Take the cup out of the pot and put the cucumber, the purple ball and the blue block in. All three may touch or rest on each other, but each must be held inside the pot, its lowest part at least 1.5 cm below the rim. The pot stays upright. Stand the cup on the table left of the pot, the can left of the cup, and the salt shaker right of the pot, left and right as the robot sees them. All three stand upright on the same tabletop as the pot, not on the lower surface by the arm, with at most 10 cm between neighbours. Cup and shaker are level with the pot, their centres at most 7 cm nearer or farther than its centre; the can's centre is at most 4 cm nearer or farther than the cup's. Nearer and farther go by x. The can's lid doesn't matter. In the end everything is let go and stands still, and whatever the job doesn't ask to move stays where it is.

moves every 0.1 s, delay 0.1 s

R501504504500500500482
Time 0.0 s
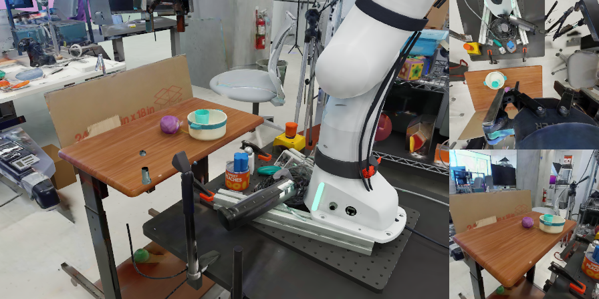C528 R466540464500599483435488425088e570461418

R502508508501499500482
R504516515501499500485
R506521522502498501495
R509528530503497501500
R511531534503497500500
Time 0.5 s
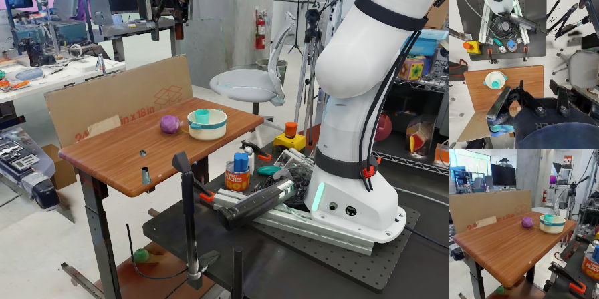C528 R467544467500599484435488425069e570461418

R511534535504496500500
R511534535504496500500
R511534535504496501500
R511534535504495501500
R511534536504495501500
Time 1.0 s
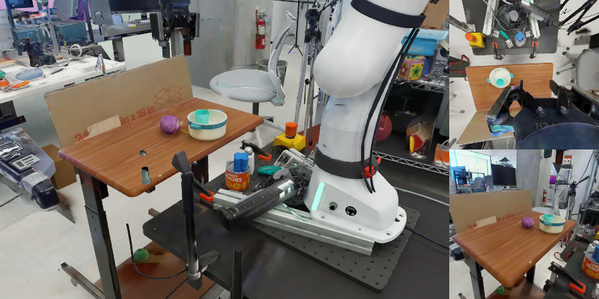C528 R470557478501599487438490422069e566460422

R511534536505495500500
R511534536505495500500
R511534535505495500500
R511533535504495500500
R511533536504495501500
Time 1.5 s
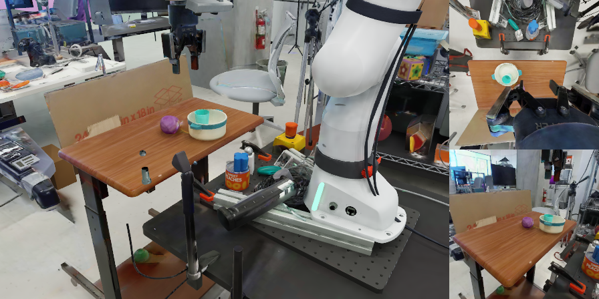C528 R474570490501600491442493419069e562460427

R511533536504495501500
R511534536505495500500
R512534536505495500500
R511534535504495500500
R511535535504495500500
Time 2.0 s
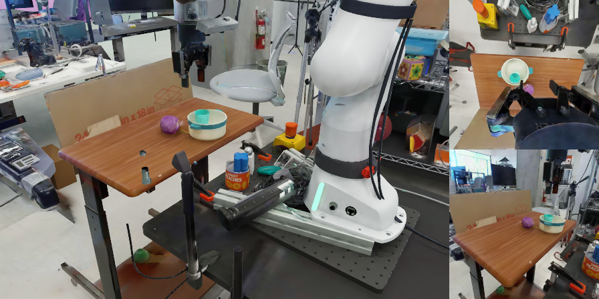C528 R478582502500600495445496416069e556461433

R510533534504496500500
R508525527503496500500
R507521523503497500500
R505517521503497500500
R505515520503497500500
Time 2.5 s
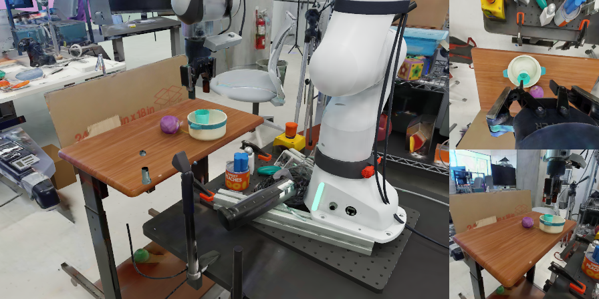C528 R480593511500600498448498415069e550463440

R504512518502497500500
R504511516
R503509515
R502508514
R501508514
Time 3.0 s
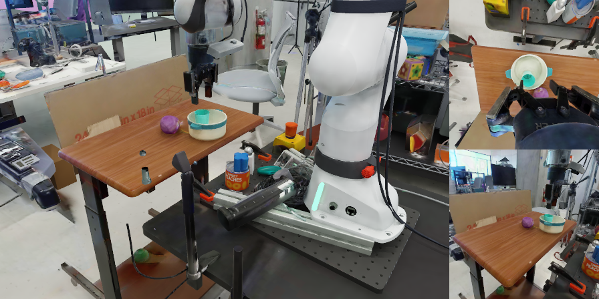C528 R482598514500600499449499414069e547464443

R500506513
R499506512
R499507511
R499505510
R499503509
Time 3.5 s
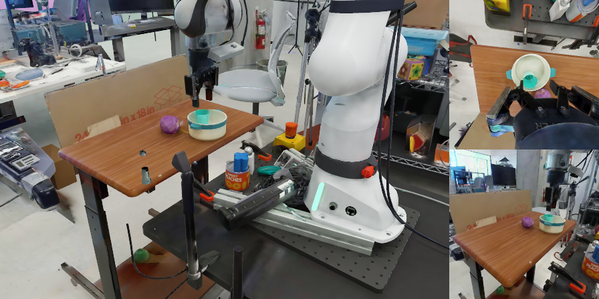C528 R482601515500600499449499414069e546465445

R499501509
R499499509
R500499508
R500499506
R500500503
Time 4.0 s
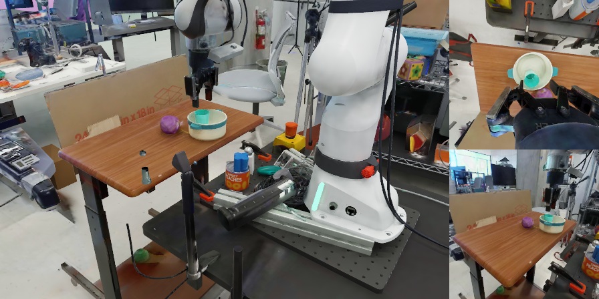C528 R482601517500600499450499413069e545466446

hold
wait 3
R501506500500504499500
R501512501500508499500
R501521502501513500500
R501527502501517500500
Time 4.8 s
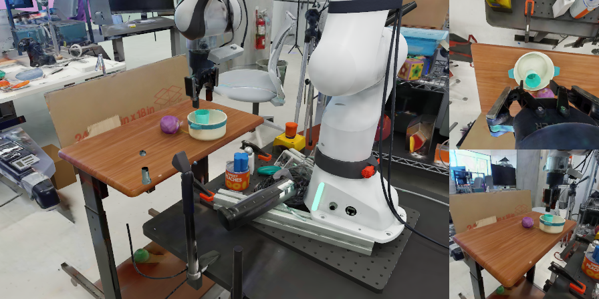C528 R482603518500600500448499415069e544466447

R501529501500514499500
R502528499500510499500
R501521498500507500500
R499515498500505500500
R499508498500504500460
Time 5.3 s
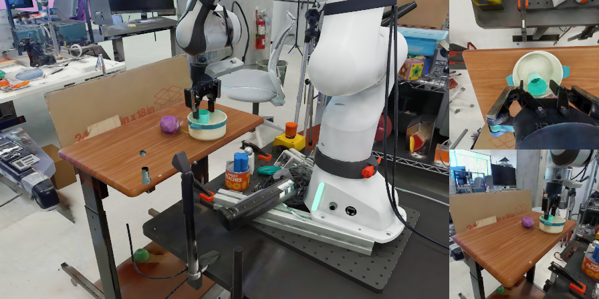C528 R483613519500600500438500421069e540469452

R499503498500503500460
R498500498500503500460
R498499498500503501460
R498499498500503500460
R499499497500503500460
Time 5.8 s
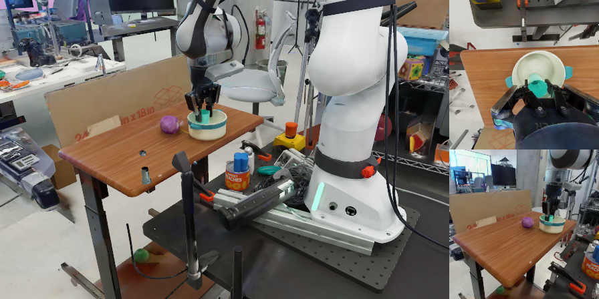C528 R483614519500600500438500422047e539470453

R499493497500503500460
R499488497
R499477497
R500468496
R500457491
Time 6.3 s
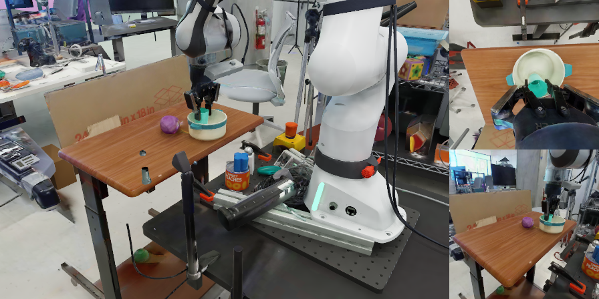C528 R482612520499600501438501422047e539470452

R500450487498502499490
R496451477498502499490
R492455469498502499490
R486465459499502498490
R483475452499502498490
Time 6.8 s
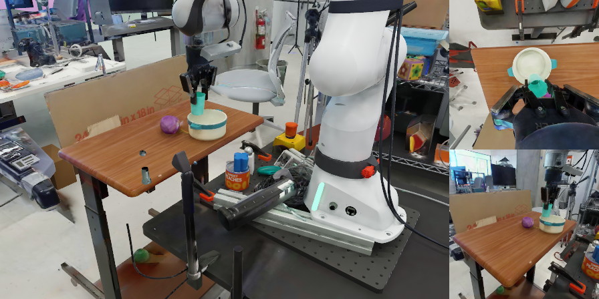C528 R479598518498600501437500422047e545466445

R483485448499502498490
R484492447498502498490
R486497448498503498490
R486499449499503498490
R487505451499503498490
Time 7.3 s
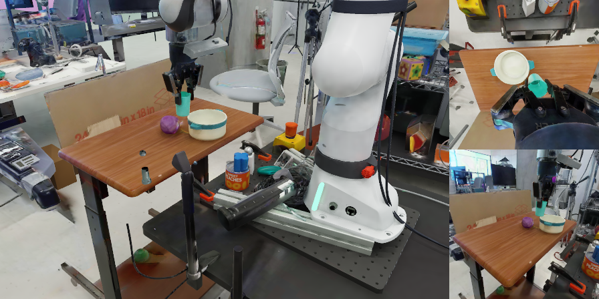C528 R469595503499600501437500422047e547464440

R488509455
R494508466
R497514477
R500518485
R500521488
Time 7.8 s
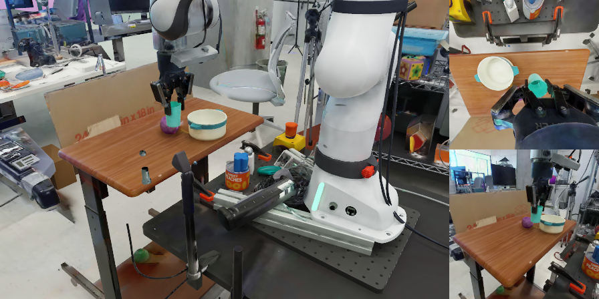C528 R464598491500600500437500422047e545464438

R500518490
R500516491
R500513492
R501512492
R501511492
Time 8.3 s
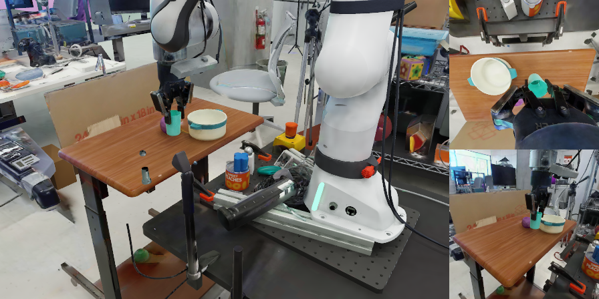C528 R464604490500600500437500422047e542465440

R501509492
R501509492
R502509492
R502507492
R502504492
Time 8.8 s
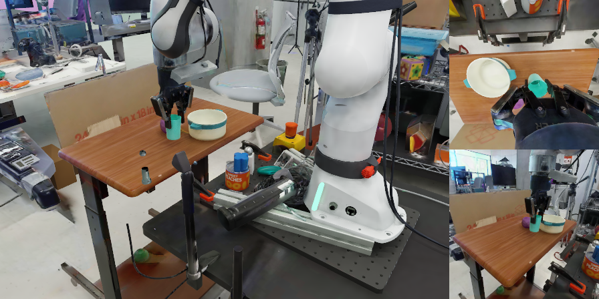C528 R464607490500600500437500422047e540466442

R502502492
R502501492
R502500492
R502500492
R502500492
R502500492
R502500492
R502500493
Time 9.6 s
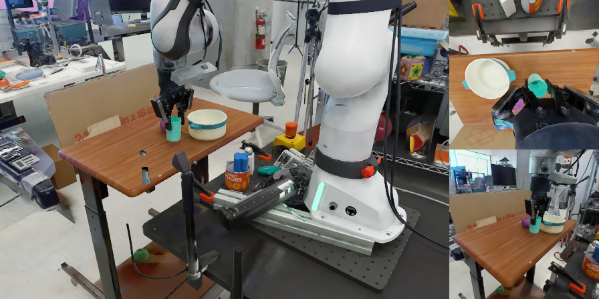C528 R464608490500600500436500423047e539467442

R501499495
R501498497
R501497499
R502497500
R502497500
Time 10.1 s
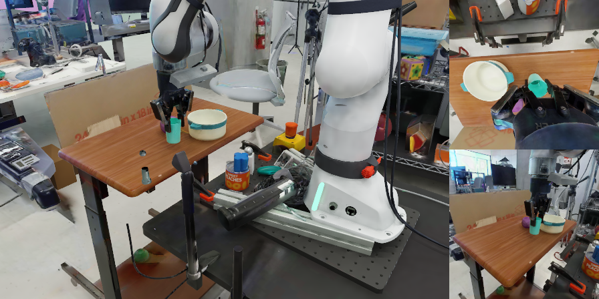C528 R464609488500600500436500424047e539467442

R502497500
R502497500
R501497500
R501497500
R501498500
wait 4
R501504500
R501508500
R500513500
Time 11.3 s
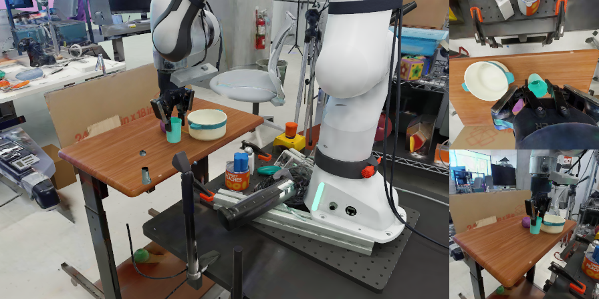C528 R464608488500600500436500424047e539466441

R499517501
R498518502
R497517503
R497515503
R497513503
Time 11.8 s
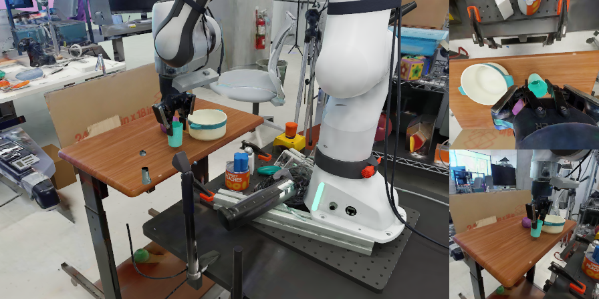C528 R465612487500600500436500423047e538467442

R497511503500500500520
R497509504500500500520
R497508504500500500520
R497507504500500500514
R497501503500500500505
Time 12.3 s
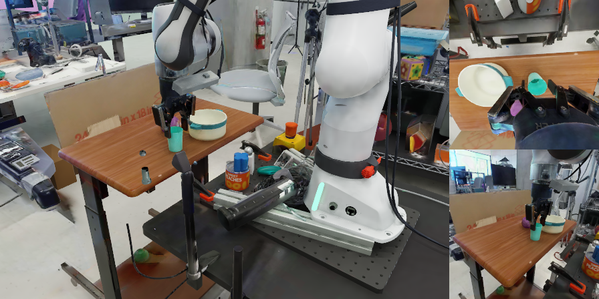C528 R465613487500600500436500423065e537467443

R497495503
R499484503
R502474502499502500500
R515470498498509499500
R529470493495516498500
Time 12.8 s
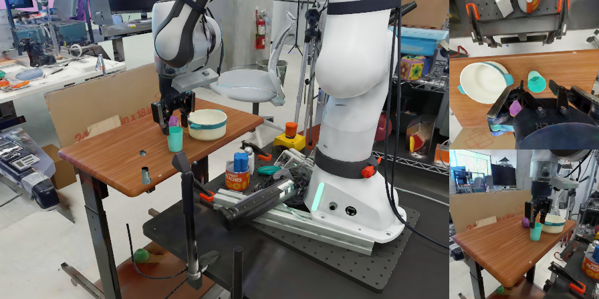C528 R464610488499600501435500424068e539467442

R541477489494522498487
R548484486493525498487
R549490484492527498490
R547494483491528498500
R544496483491528498500
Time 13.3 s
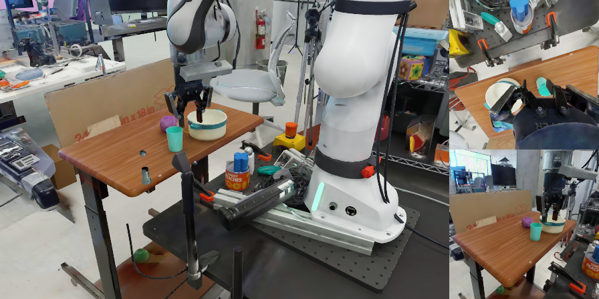C528 R477605486501600496417499444055e549463436

R542496484492528499500
R541496484492528499500
R540496484492528499500
R540495484492528499500
R540495484491528499500
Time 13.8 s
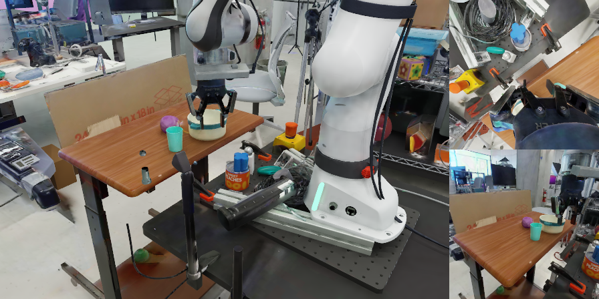C528 R492606482501599489403498476055e557461432

R542495483491528500500
R541496483492527500500
R531495485494520501500
R526495486494517501500
R522495486494515501500
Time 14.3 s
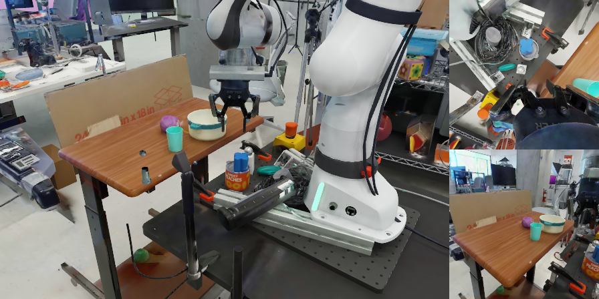C528 R507607479499599483400500506055e565460427

R520496488495514501500
R516496490495511501500
R513497490496508502500
R510498491496505502500
R509499492497504502500
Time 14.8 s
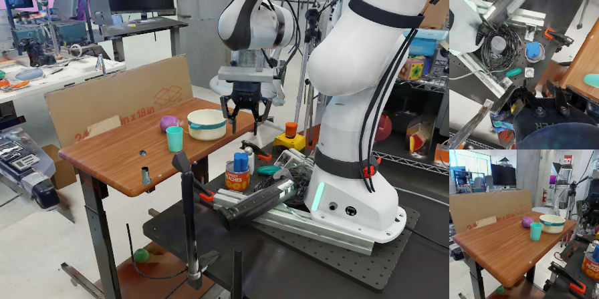C528 R514608476498598481402501519055e569460423

R508499493497503502500
R506498495497503502500
R503500496498502502500
R500502497498502503500
R499502498498502503500
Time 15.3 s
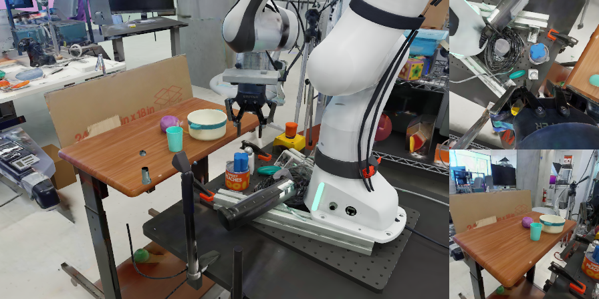C528 R517609474498598480402502520055e570460422

R498501499498501503500
R498500500499501503500
R497499501499501503500
R497499501499501503500
R497499501499501503500
R497499501499501503500
R497499501499501503500
R497499500499501503500
R497499500499501503500
R498499500
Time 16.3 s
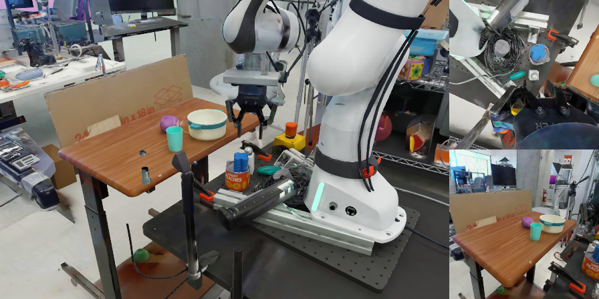C528 R517609474497598479402502521055e570460422

hold
R498499501
hold
hold
hold
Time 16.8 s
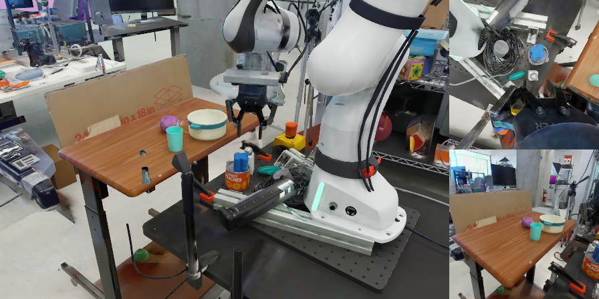C528 R517609474496598479402500522055e570460423

hold
R499504499
R499509499
R499518497
R499525495500500499500
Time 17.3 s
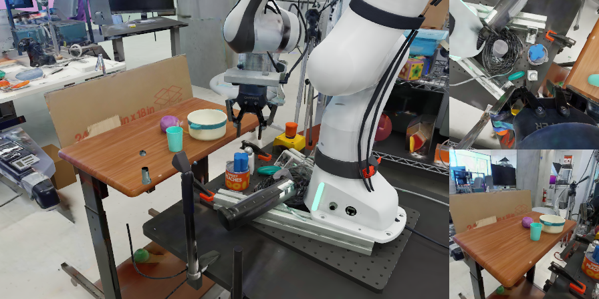C528 R516610474494598479402499522055e569460423

R498531493
R497535493500500498500
R497535493
R497534494
R498530495499499497500
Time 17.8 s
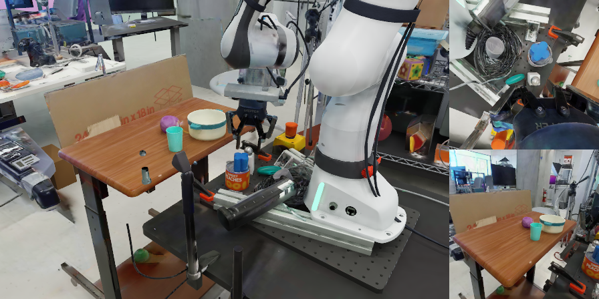C528 R516619472493598480403498523055e562461431

R498526496499499497500
R496519498
R494515500
R493510501500499499460
R493508501500499499460
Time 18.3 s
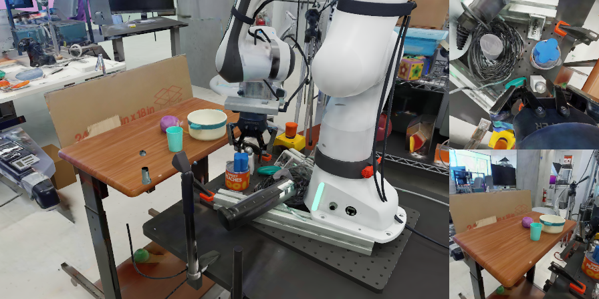C528 R517626470495598480403499524053e553462437

R494506501500499499460
R494505500500499499460
R493504500499499499466
R494504500499499499469
R494498500499499499469
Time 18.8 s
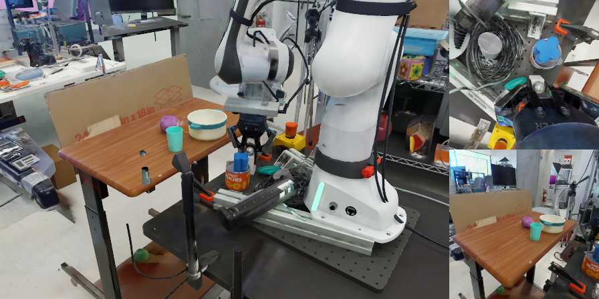C528 R517626470495598480403499524031e552462438

R494493500499499499469
R494482500
R494473499
R495461499
R498453500
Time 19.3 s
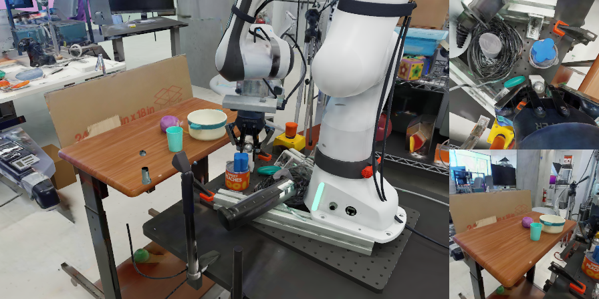C528 R516623471495598481402500522031e556462435

R499450506499500500490
R500450512
R499456521
R499462528
R499471536499500496490
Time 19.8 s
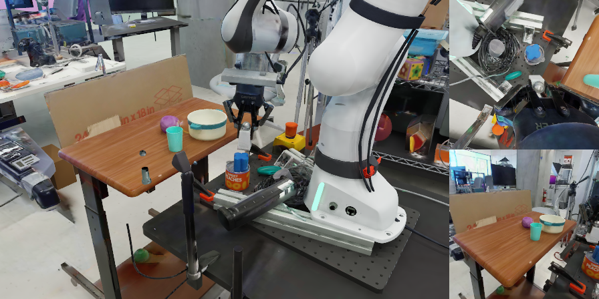C528 R514608475492598481402496521031e570460423

R499479540499499496490
R499485544498499495490
R499491546498498495490
R498495547497498494490
R498497548497497494490
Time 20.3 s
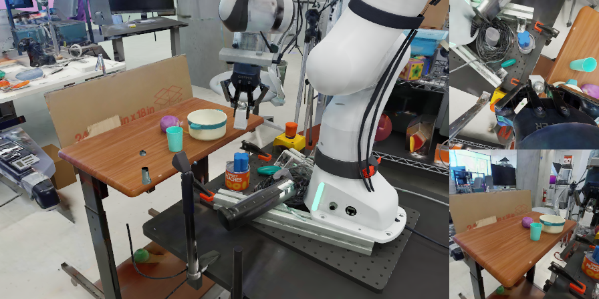C528 R511599490491598483403495522031e569460424

R498498549497497494490
R498498549497497494490
R498498549496497495490
R498498549496497495490
R497498549497497495490
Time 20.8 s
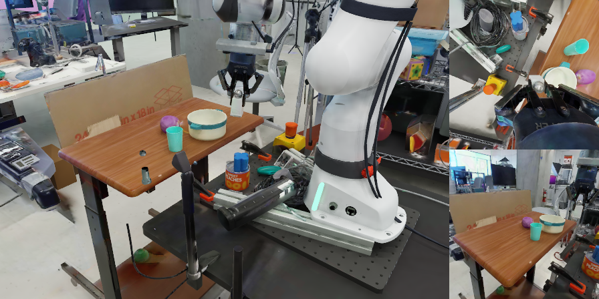C528 R509596506491598483402495521031e562461434

R496498549497497495490
R495498548497497495490
R495499548496497495490
R495503548496497495490
R495508549496498495490
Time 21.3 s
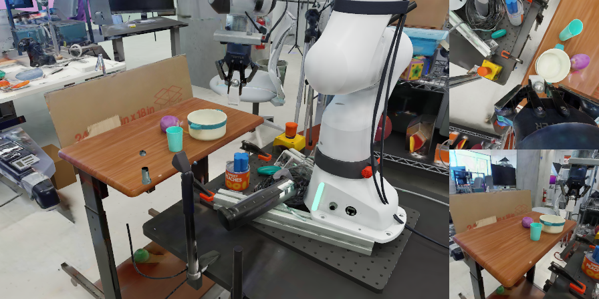C528 R507594523492598483402496520031e555464444

R494519544496498496490
R494527538496498496490
R494526525496498497490
R494528516496499497490
R495527509496499498490
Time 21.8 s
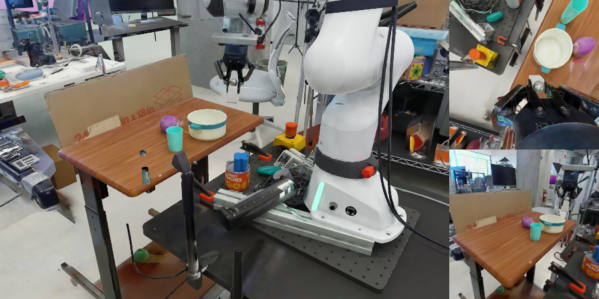C528 R506599537495598482402498518031e548468455

R495525506497499499490
R495521506
R495519505
R495517505
R495517504
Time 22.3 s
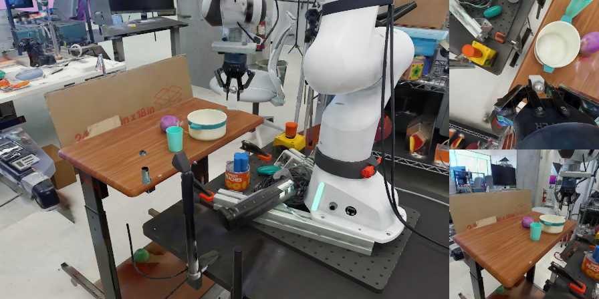C528 R506605538496598480402499518031e544471460

R494517504
R494515504
R494515503
R494515503
R494512503
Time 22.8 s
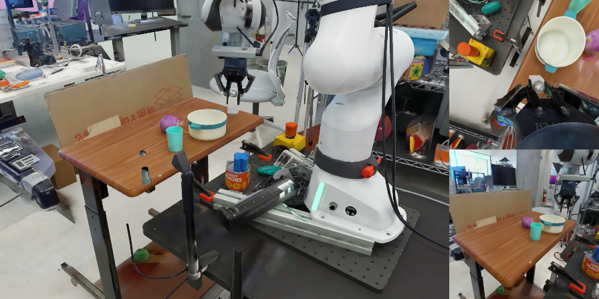C528 R506609538496598480402499518031e543473461

R494510503
R493508503
R493507503
R493507503
R493507502
R493507502
R494506502
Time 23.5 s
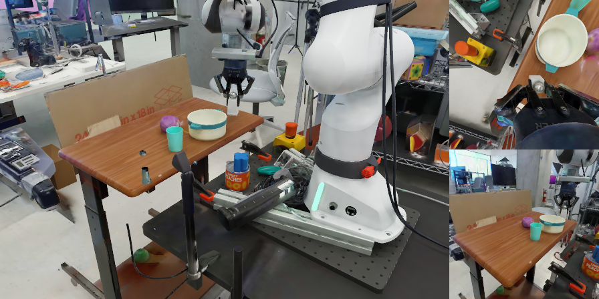C528 R506610538496598480402499517031e542473462

R495505502
R496504502
R496504501
R496504501
R496504501
R497503501
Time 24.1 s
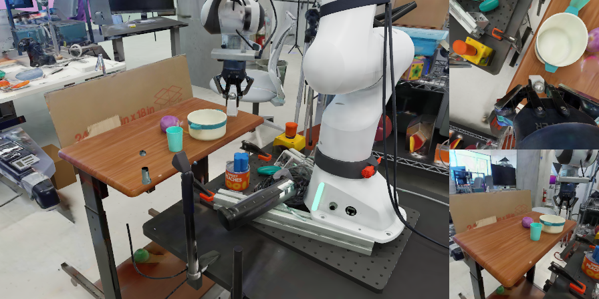C528 R506611539496598480401499517031e542474463

R497503500
R497503500
R497503500
R497502500
R497502500
R497502500
R497502500
R497502500
R498502500
R498502500
hold
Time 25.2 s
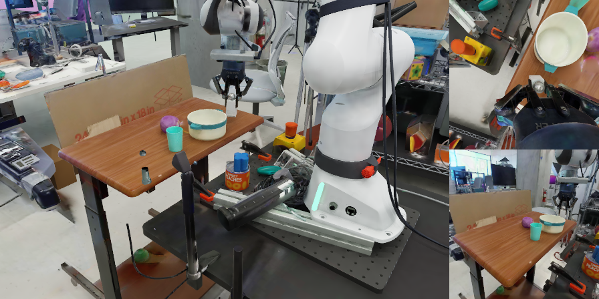C528 R505611539496598480401499517031e542474463

hold
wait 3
R501503499
R501508499
R501513499
R500516499
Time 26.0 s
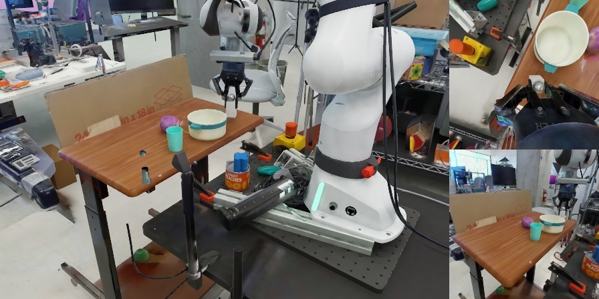C528 R505612539496598479401500517031e541475464

R500515501
R499513502
R500509503
R500507503
R500505503502499500521
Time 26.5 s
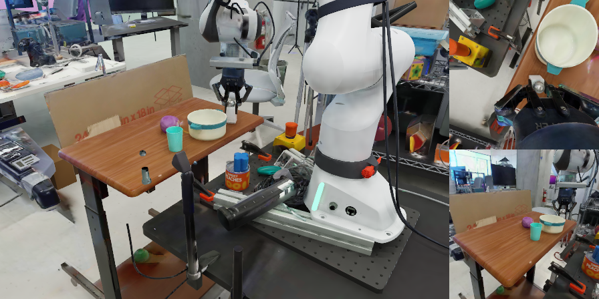C528 R505617538497598478402501518031e540477466

R500504503502499500521
R500503503501499500521
R500503502501499500514
R500497502501499500506
R500490502
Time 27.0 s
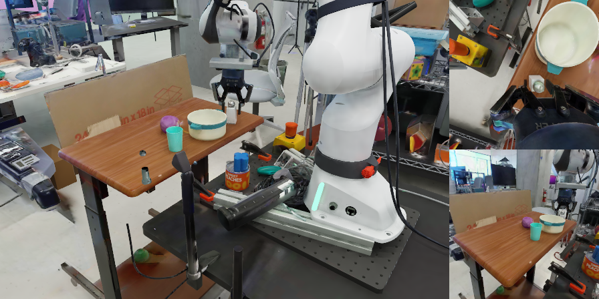C528 R505618538497598478402501518052e540477467

R500480502
R501470500
R504460493500492499500
R507453486499486498500
R512457475499479497484
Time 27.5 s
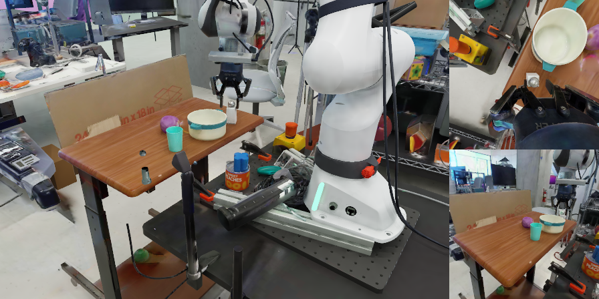C528 R503612540496598479401499515052e541475465

R514465465499475497484
R515478457499472497487
R517489452499471496500
R518497451499471496500
R518500452499471496500
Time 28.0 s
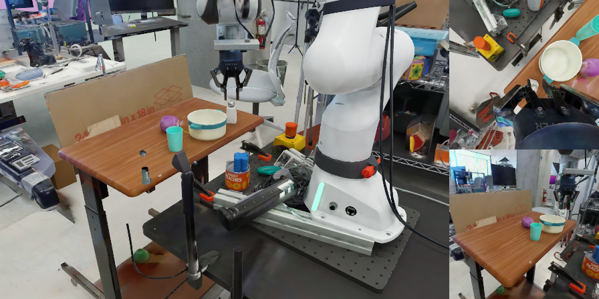C528 R505603531504597477401500486035e545470457

R518501455499471497500
R517501457500471497500
R517502460501471498500
R516502461501471498500
R515503462501470499500
